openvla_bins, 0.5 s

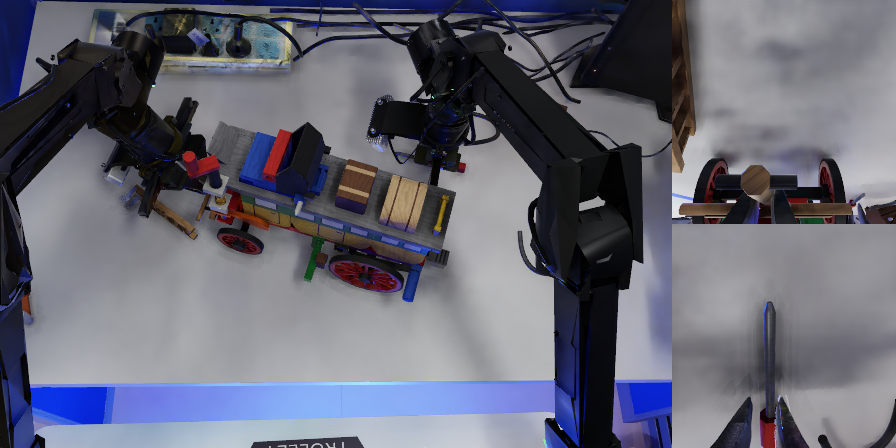R 146 -95 952, 2 34 94, 24 -91 33, 16. L -177 -51 884, 42 47 77, 29 -88 38, 10. Camera 856, 6 -38 -92

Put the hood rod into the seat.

128 130 133 128 128 128 45 128 128 128 128 128 128 0
